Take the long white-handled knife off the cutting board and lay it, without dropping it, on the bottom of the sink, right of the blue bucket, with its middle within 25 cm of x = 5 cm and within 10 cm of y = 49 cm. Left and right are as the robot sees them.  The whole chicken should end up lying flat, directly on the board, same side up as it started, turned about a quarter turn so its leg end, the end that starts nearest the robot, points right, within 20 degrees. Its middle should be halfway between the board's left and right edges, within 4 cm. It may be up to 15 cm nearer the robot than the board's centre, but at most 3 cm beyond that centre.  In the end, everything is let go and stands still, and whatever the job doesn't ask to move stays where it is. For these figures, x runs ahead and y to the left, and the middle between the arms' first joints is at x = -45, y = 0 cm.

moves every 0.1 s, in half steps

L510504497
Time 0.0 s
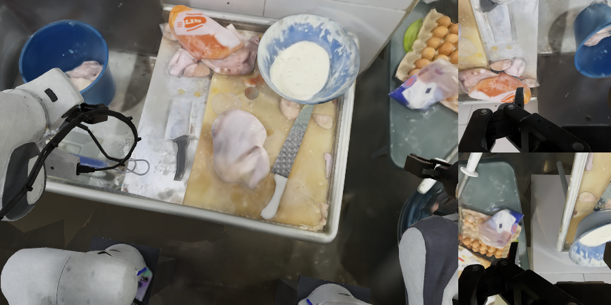C576 R604680291508589546402500518088e563634147 L426681321506589545402497518088e415636172

L519510494498500500500
L549524485494502501500
L578534478490504501500
L619552465486504501493
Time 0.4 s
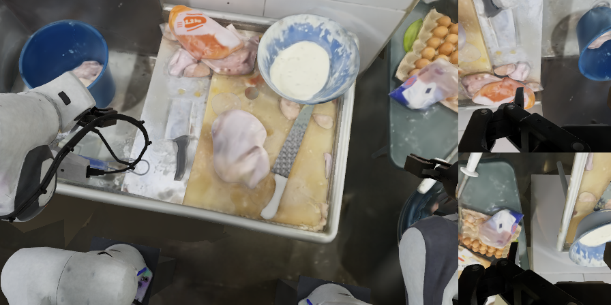C576 R604680291508589546402500518088e563634147 L432684319505590543402496519088e415635172

L646562456482506502493
L660572453480506502490
L666578450478506502500
L666580452476506503492
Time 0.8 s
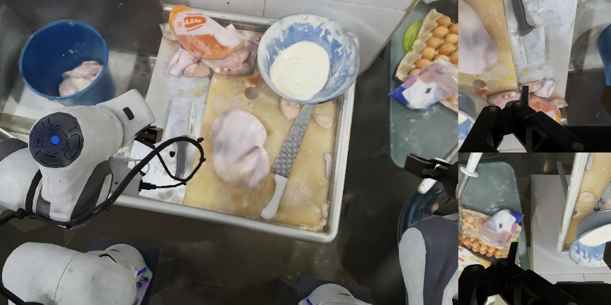C576 R604680291508589546402500518088e563634147 L455694312505594535403496523078e412632176

L666580454476506503500
L668578458476506503492
L673574459476506503500
L677572461476506503493
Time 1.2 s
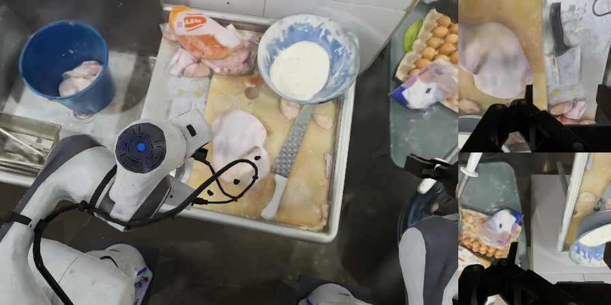C576 R604680291508589546402500518088e563634147 L478707304503597525404496528070e414623187

L679572461474506503500
L681574461474506501492
L683576458474506501500
L685578458472506501492
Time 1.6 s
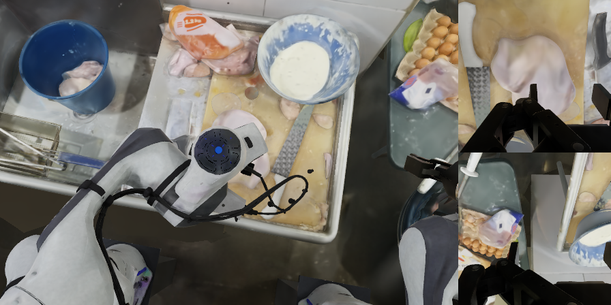C576 R604680291508589546402500518088e563634147 L502718297501599516405496532062e424613205

L684578454472506501500
L671586462472504501493
L654592471476504501500
L621598485482502502500
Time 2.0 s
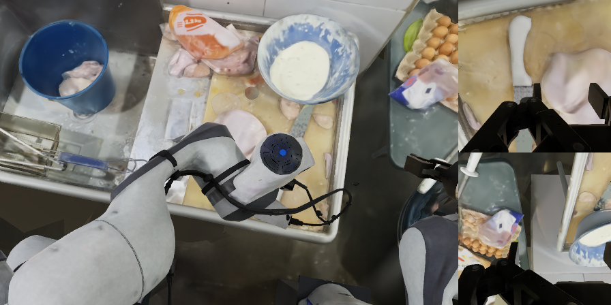C576 R604680291508589546402500518088e563634147 L525730289500600504407498536055e437609228

L598604494488500499500
L570592499492498499500
L550576501
L532544503
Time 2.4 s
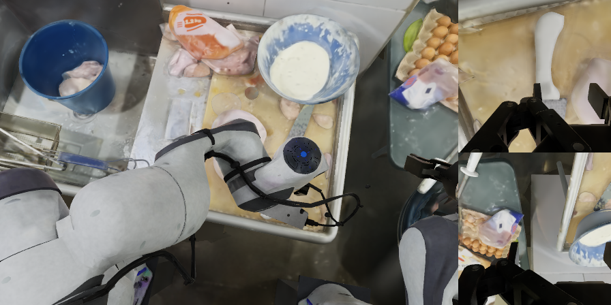C576 R604680291508589546402500518088e563634147 L534745288500600499407500536055e446611246

L521518506
L513498509
L509490509
L507490509
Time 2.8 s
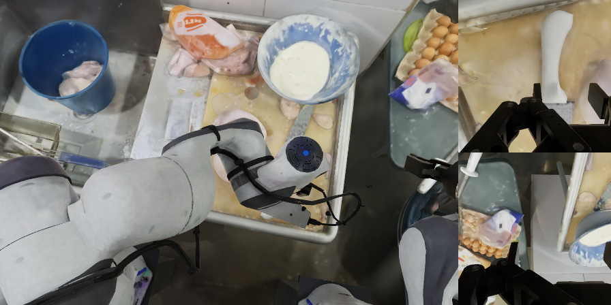C576 R604680291508589546402500518088e563634147 L536747288500600498407501536055e448613250

L505492508
L503494506
L500496502
hold
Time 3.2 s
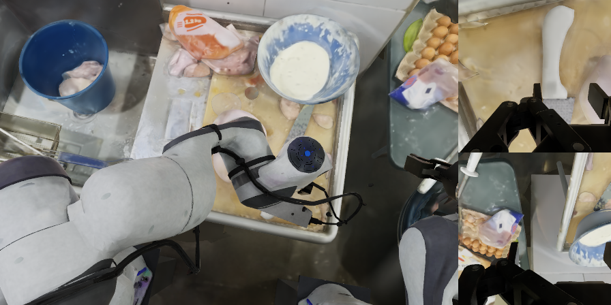C576 R604680291508589546402500518088e563634147 L536746289500600500407501536055e448613250

hold
hold
hold
hold
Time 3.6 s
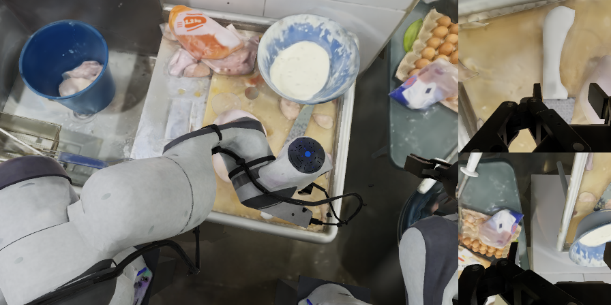C576 R604680291508589546402500518088e563634147 L536746288500600500407501536055e448613250

L503508510
L508516517
L515530525
L523544530
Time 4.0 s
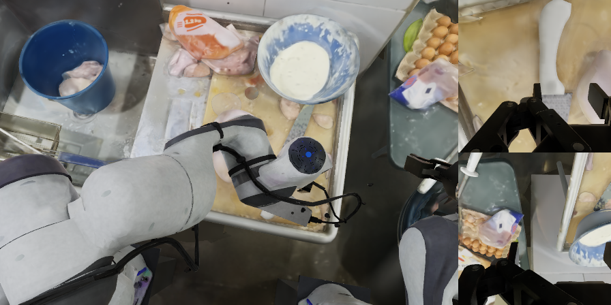C576 R604680291508589546402500518088e563634147 L536747291499600502407499536055e448613251

L525554526
L524562518494500499500
L521560508494500499500
L518556500
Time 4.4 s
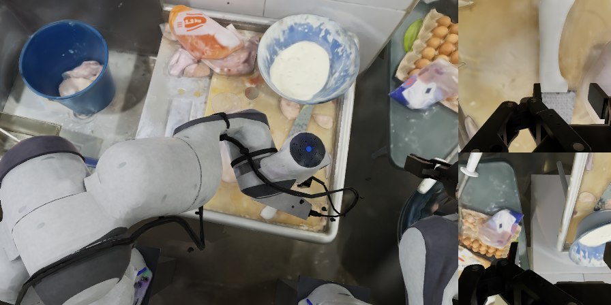C576 R604680291508589546402500518088e563634147 L537753294499600501407499536055e451616258

L516540496
L514526497
L512516499
L510512499
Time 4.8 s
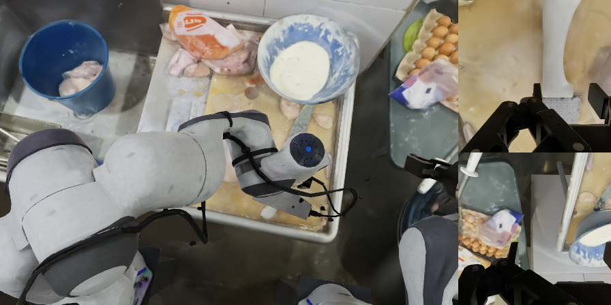C576 R604680291508589546402500518088e563634147 L538756294499600500407499536055e452617261

L510512499
L508512499
L506512497
L504508500
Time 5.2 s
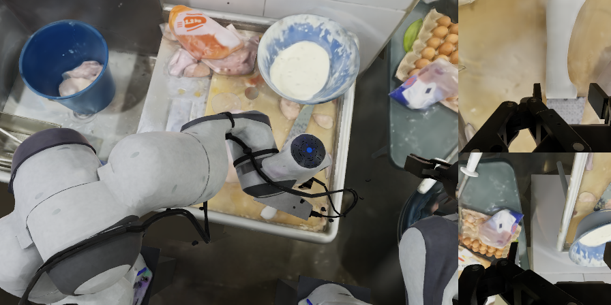C576 R604680291508589546402500518088e563634147 L539757293500600500407500536055e453618261

L502504500
hold
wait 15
L498504500
L496510500
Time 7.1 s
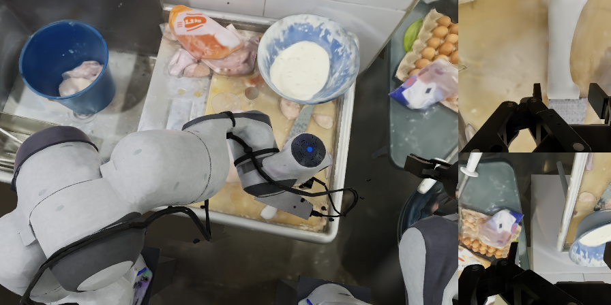C576 R604680291508589546402500518088e563634147 L539757294500600500407500536055e454618262

L496512500
L496518498
L498524498
L498526498
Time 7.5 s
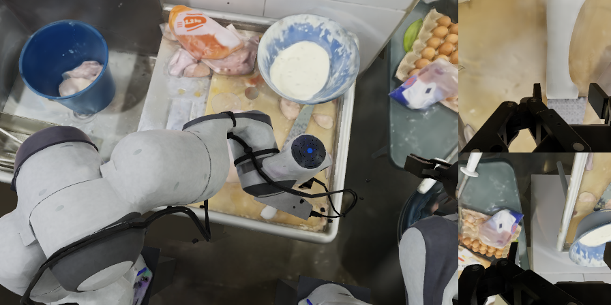C576 R604680291508589546402500518088e563634147 L539758294499600501407499536055e454619262

L500530498
L500534496
L502534496
L502530496
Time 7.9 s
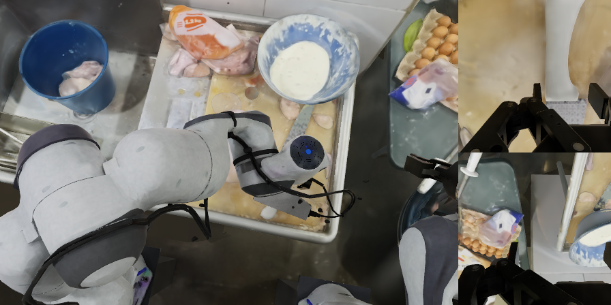C576 R604680291508589546402500518088e563634147 L539759294499600501407499536055e454619263

L502526496
L502522496
L502518496
L502518496
L502518496
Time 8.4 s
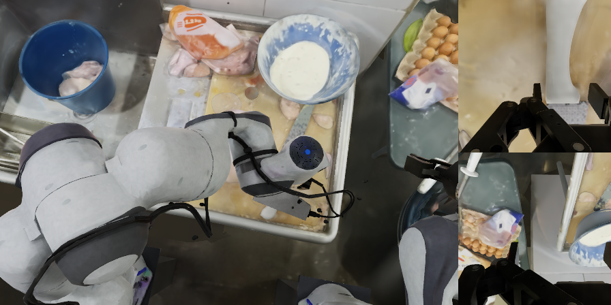C576 R604680291508589546402500518088e563634147 L539761294500600501407499536055e455620264

L502516496
L502512498
L502508500
L502502502
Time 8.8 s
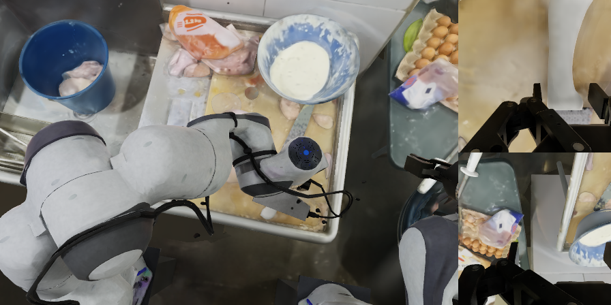C576 R604680291508589546402500518088e563634147 L539763293500600500407500536055e456621265

hold
L502494502
L502494502
L502494502
L502494502
L502496502
L500496502
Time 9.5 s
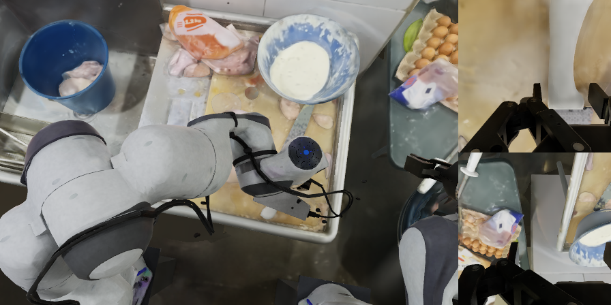C576 R604680291508589546402500518088e563634147 L539763294500600500407500536055e456621265

hold
hold
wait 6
L498498500500500500460
L498498500500500500460
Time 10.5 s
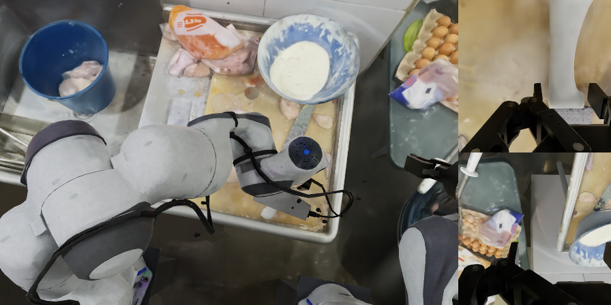C576 R604680291508589546402500518088e563634147 L539763294500600500407500536046e456621265

L498498500500500500460
L498498500500500500462
L498498500500500500462
L498498500500500500462
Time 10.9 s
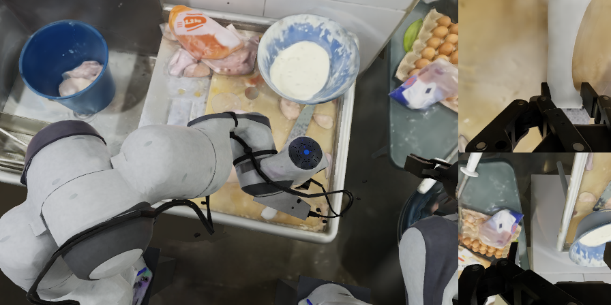C576 R604680291508589546402500518088e563634147 L539763294500600500407500536038e456621265

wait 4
L498484498496500502490
L498470498492500503490
L502456496486500503490
L506444495484502504490
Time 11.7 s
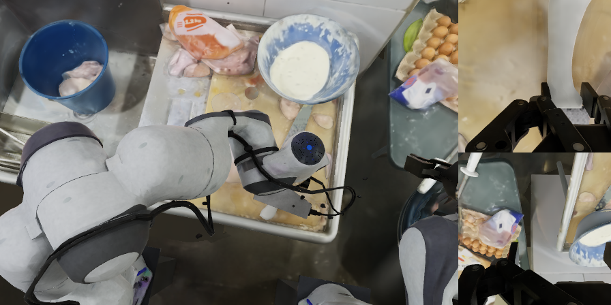C576 R604680291508589546402500518088e563634147 L538760293497600497406498535038e455620264

L506442495482502504490
L505442491482500504490
L497444472490500499490
L491444455498502496490
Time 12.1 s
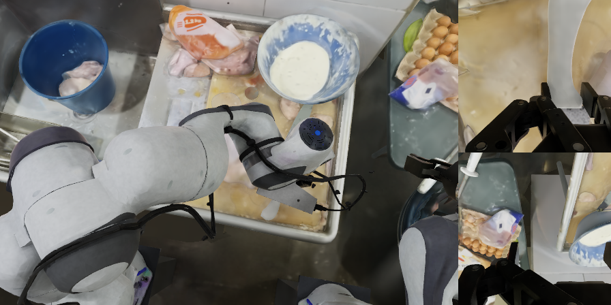C576 R604680291508589546402500518088e563634147 L538752292494599491406498535038e452617260

L478440430505502493490
L464436409509502493490
L449432403513502493490
L442430406519502492490
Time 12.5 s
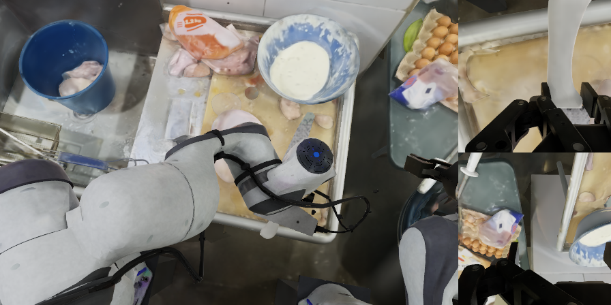C576 R604680291508589546402500518088e563634147 L535743278496600492406499535038e447612245

L416432433519502492490
L397432457517502492490
L364436492513502493490
L343436519509502493490
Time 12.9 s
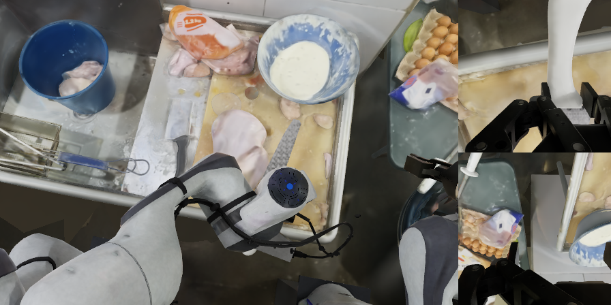C576 R604680291508589546402500518088e563634147 L520735271497600498406498535038e434610220

L331438534507502493490
L329440536505502491490
L336446542503504492490
L342452547503504490490
